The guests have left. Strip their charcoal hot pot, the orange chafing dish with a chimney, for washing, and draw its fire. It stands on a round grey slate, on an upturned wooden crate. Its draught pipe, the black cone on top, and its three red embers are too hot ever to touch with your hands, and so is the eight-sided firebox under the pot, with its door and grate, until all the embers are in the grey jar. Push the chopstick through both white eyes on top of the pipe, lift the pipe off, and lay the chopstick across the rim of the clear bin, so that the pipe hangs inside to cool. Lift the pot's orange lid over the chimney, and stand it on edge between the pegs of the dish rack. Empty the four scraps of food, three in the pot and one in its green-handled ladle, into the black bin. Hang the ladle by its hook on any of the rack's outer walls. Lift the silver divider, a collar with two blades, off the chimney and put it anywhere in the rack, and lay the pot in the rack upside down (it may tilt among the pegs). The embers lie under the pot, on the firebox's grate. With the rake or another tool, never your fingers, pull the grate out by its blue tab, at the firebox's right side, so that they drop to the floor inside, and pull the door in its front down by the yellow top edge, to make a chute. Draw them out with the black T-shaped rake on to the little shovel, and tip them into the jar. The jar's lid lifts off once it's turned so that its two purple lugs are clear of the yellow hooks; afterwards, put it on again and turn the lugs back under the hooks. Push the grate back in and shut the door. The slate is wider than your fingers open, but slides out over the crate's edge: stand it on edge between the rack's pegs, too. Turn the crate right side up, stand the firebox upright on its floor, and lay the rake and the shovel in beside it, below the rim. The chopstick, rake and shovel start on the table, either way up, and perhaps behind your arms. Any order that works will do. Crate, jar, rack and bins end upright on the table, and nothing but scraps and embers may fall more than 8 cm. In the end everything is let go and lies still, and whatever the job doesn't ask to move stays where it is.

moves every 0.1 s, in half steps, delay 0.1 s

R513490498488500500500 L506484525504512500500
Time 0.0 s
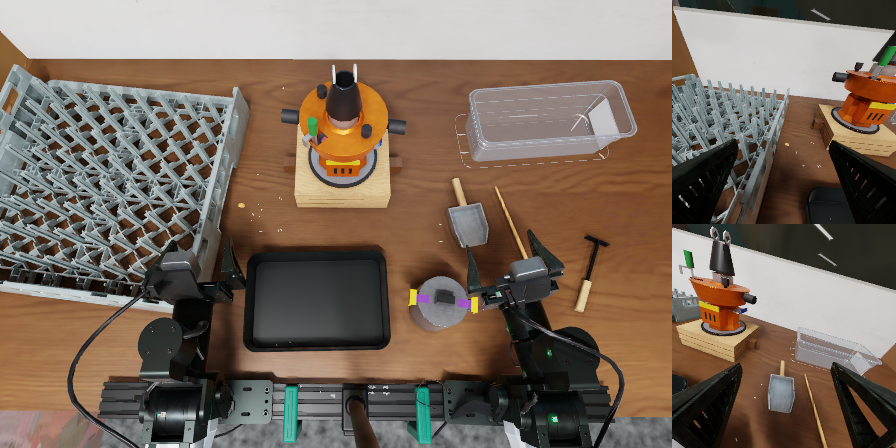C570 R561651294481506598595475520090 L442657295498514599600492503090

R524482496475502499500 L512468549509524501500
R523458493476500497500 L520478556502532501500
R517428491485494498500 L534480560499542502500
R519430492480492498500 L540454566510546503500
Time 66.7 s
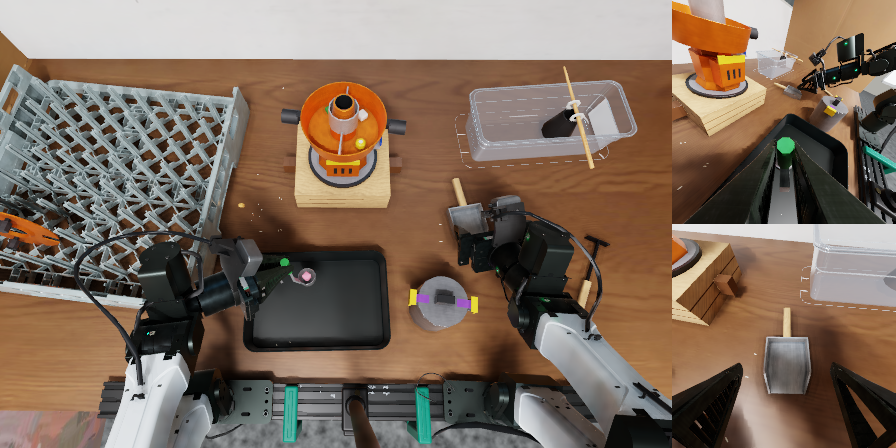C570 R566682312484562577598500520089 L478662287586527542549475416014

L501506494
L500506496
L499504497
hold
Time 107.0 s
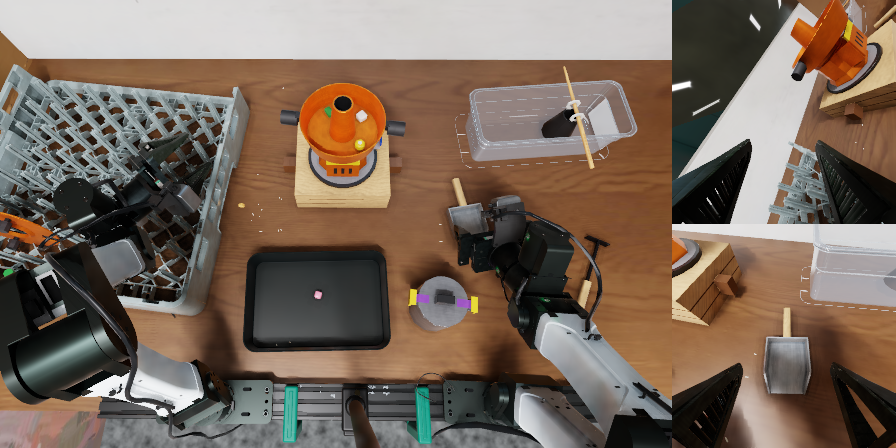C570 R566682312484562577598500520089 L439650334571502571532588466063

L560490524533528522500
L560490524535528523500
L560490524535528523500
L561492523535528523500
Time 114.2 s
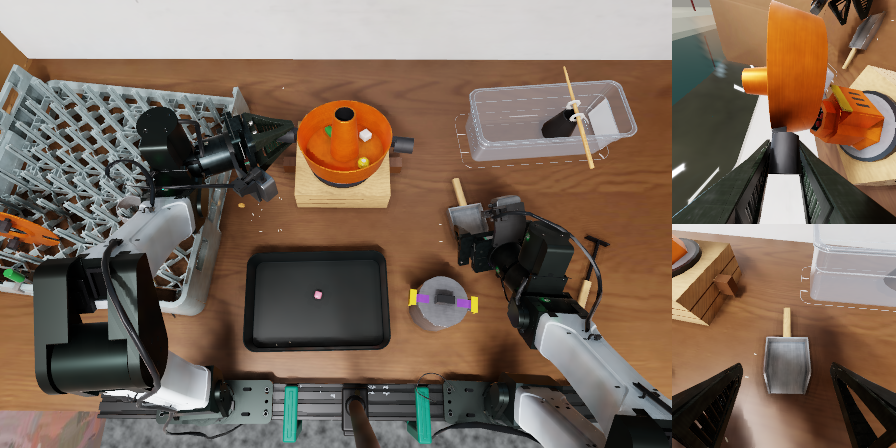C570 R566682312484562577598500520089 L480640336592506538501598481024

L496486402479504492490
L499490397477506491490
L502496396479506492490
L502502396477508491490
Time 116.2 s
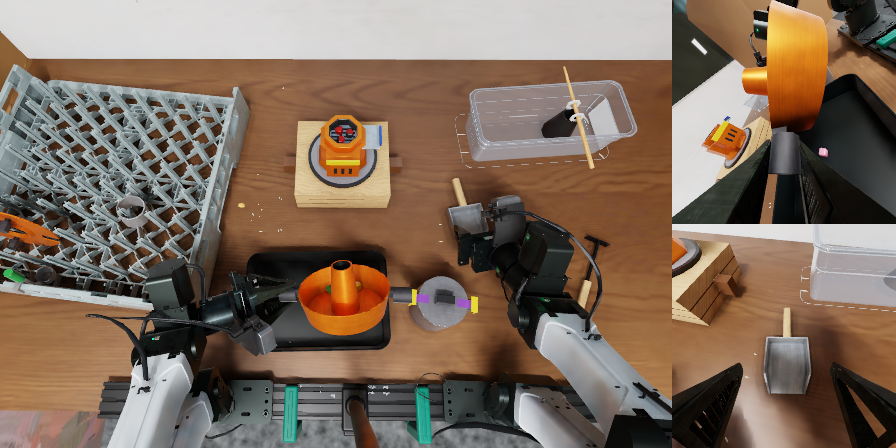C570 R566682312484562577598500520089 L480668276592521532508570429024

L509508470503510483490
L508500472504510481490
L509496473501508482490
L508494475502508480490
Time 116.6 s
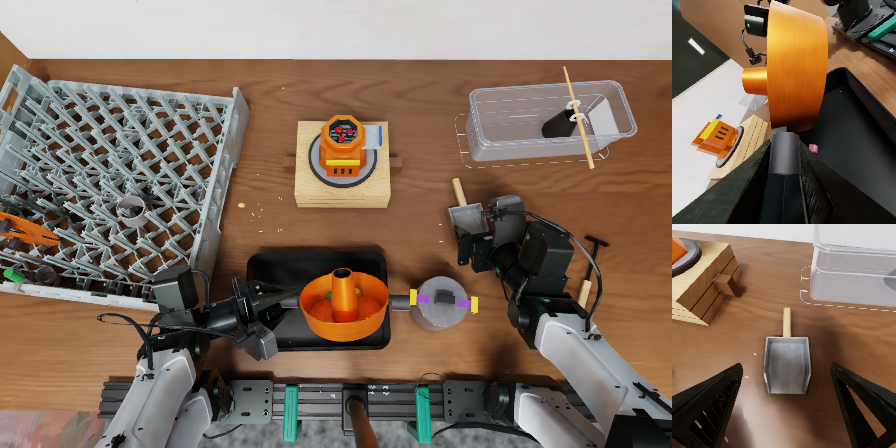C570 R566682312484562577598500520089 L480674275593522531508570429024

L509492473500508481490
L508484479496510484490
L508478486498510485490
L506470494508510486490
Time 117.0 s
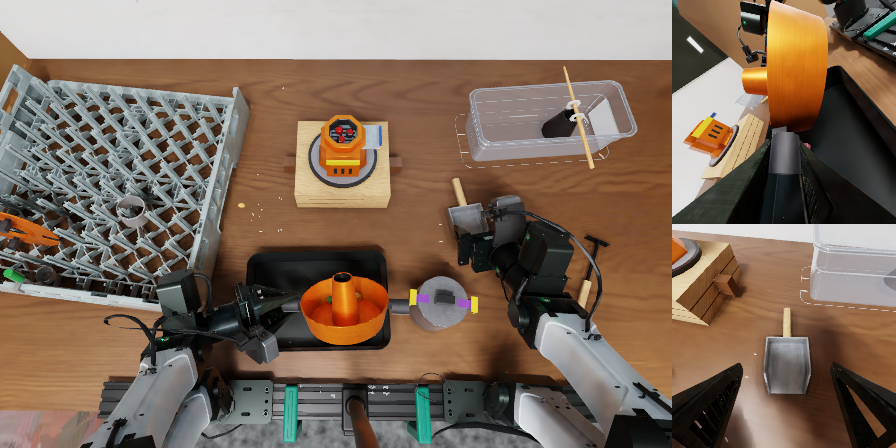C570 R566682312484562577598500520089 L480677273593522530508567426024

L505464499511508486490
L507466497510508487490
L506468494507508485490
L507468492507508485490
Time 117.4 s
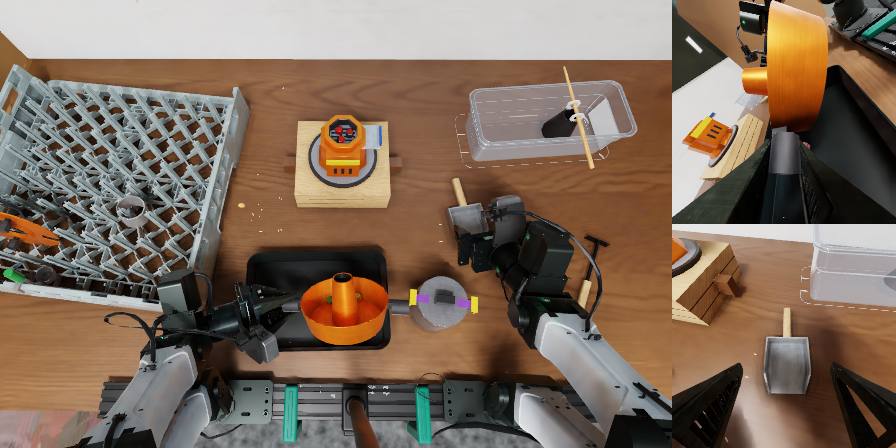C570 R566682312484562577598500520089 L480677274593522530507568427024

L507468492507508485490
L507468492507508485490
L507472492504508486490
L504480493502506489490
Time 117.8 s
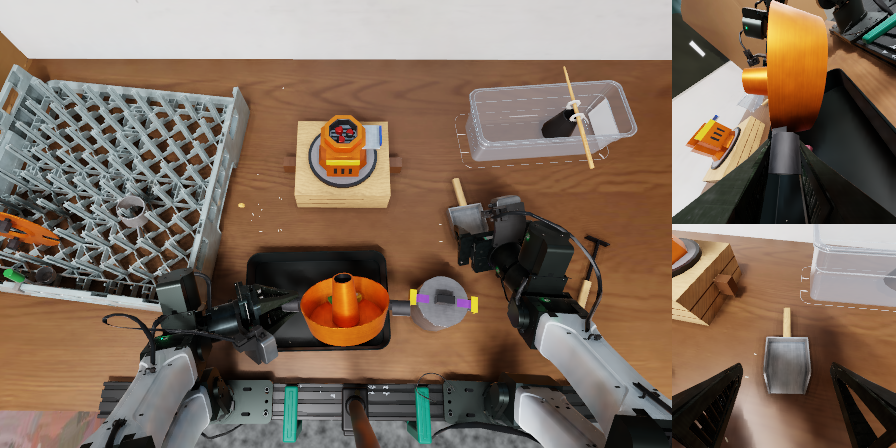C570 R566682312484562577598500520089 L481675273594520529508569428024

L503486495502504492490
L501492498
hold
hold
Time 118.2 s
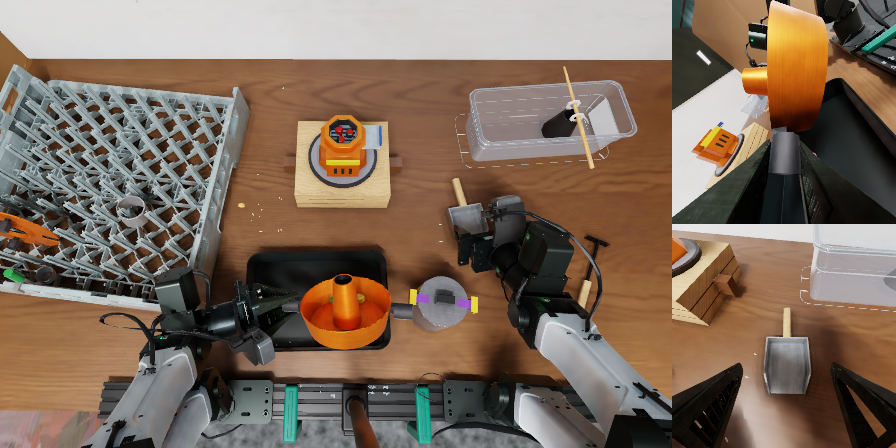C570 R566682312484562577598500520089 L481672273595515527509570429024

L500504500
L500506500
L499506497
L500508496
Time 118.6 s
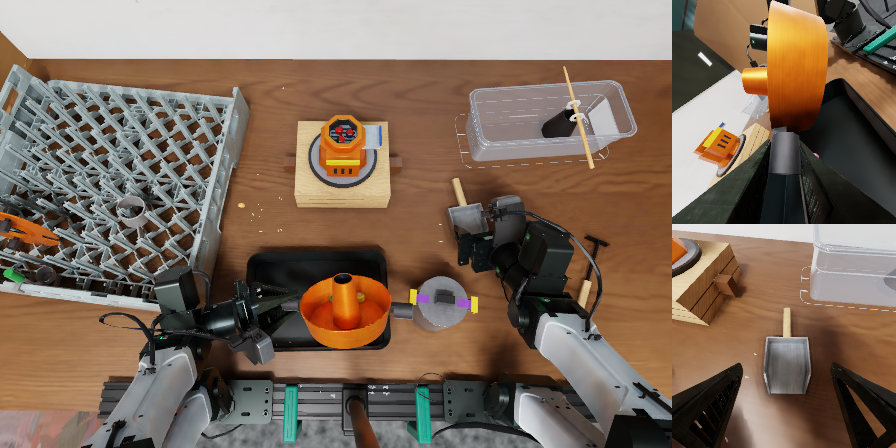C570 R566682312484562577598500520089 L481672273595514527509571430024

L500508496
L499506497
L499506497
L499506497
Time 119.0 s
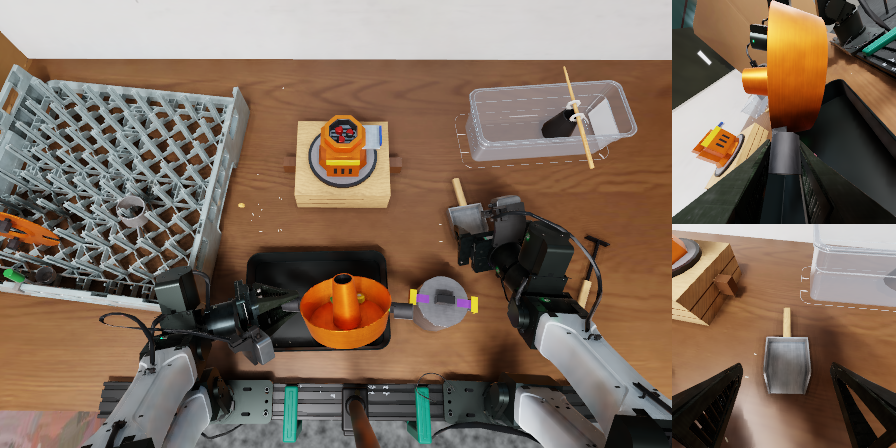C570 R566682312484562577598500520089 L481672273595515527510570429024

L501506498
L501504498
hold
hold
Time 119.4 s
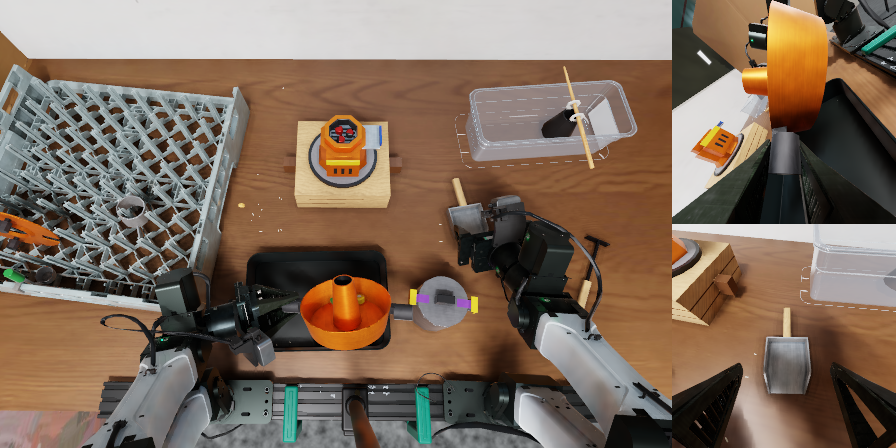C570 R566682312484562577598500520089 L481673273595515528510570429024

hold
hold
L500500500476498493490
L500500500456494488490
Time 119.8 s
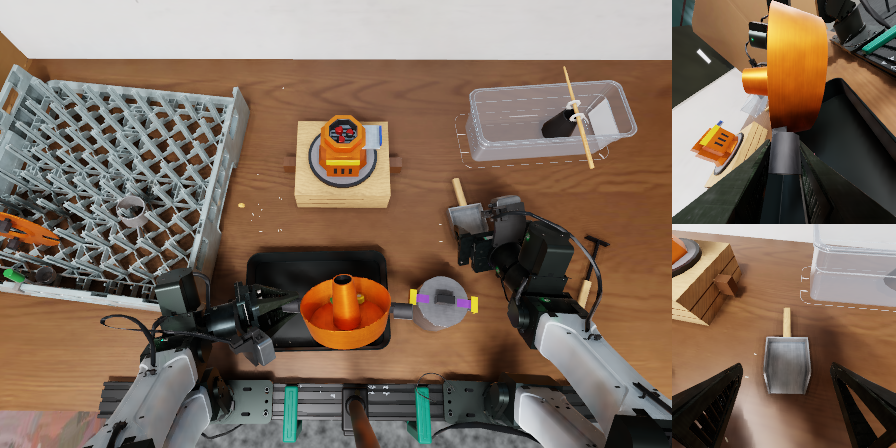C570 R566682312484562577598500520089 L481673273595515528510569428024

L499498502439492482490
L500496504431490479490
L499494506427490477490
L499494506426490476490
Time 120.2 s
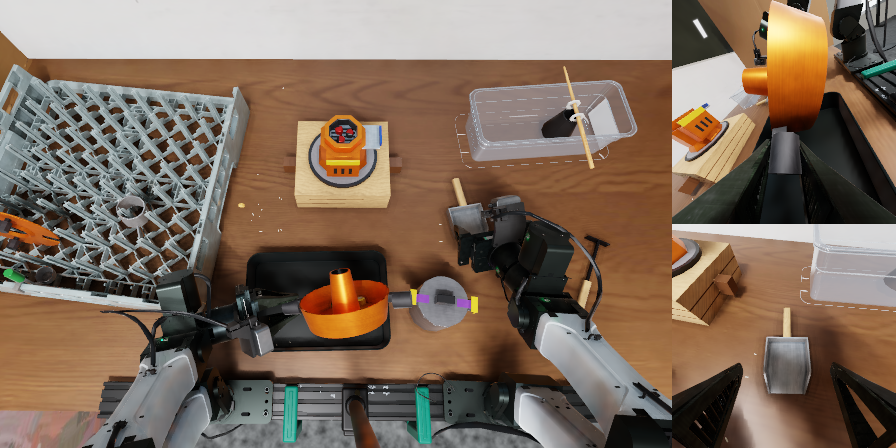C570 R566682312484562577598500520089 L481674272595516527518544412024

L499494506426490476490
L499492506426488476490
L499492506426488476490
L499492506426488476490
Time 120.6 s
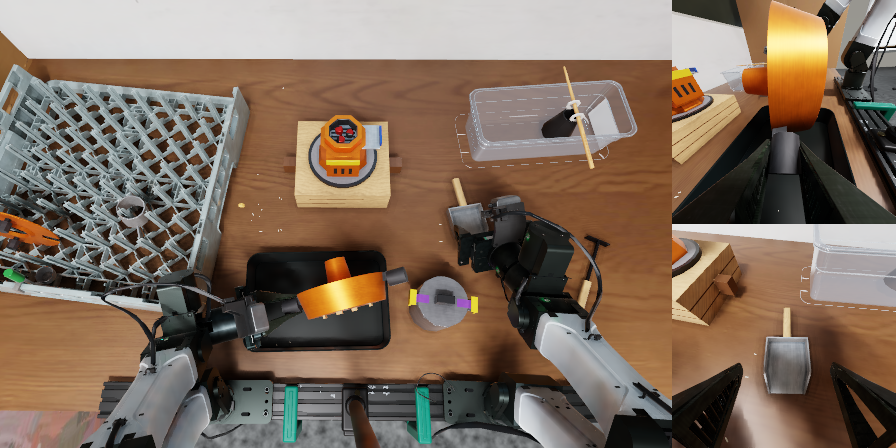C570 R566682312484562577598500520089 L481674272595515527526506404024

L500494504426490476490
L500494504426490476490
L500494504427490477490
L499494506426490476490
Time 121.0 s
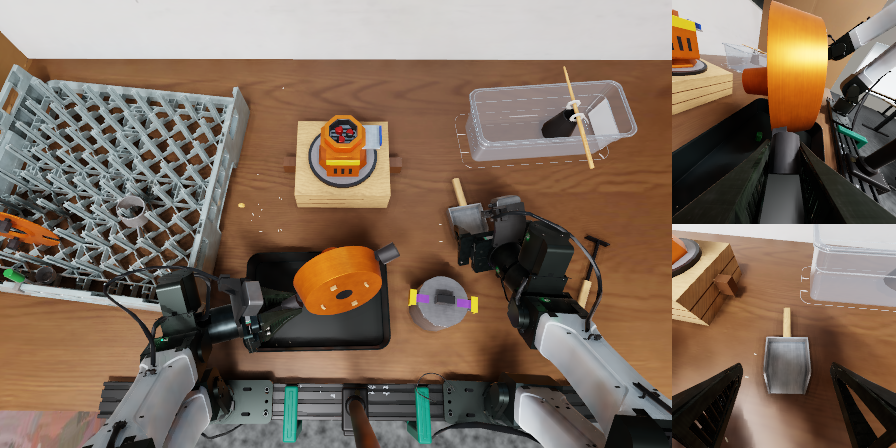C570 R566682312484562577598500520089 L481674272595515527530465411024

L499494506426490476490
L499494506427490477490
L499492506429490478490
L499490509429490478490
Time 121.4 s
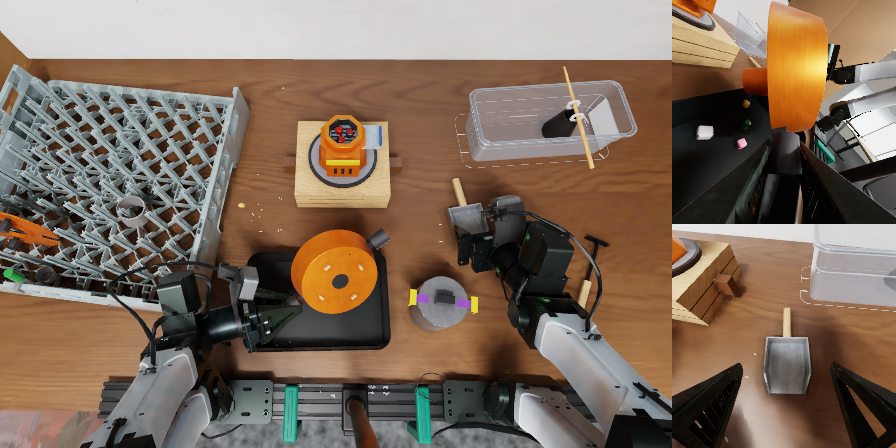C570 R566682312484562577598500520089 L481674271595514526529430435024

L498490511454492484490
L498490511477496491490
L498492508492498498490
L500494504
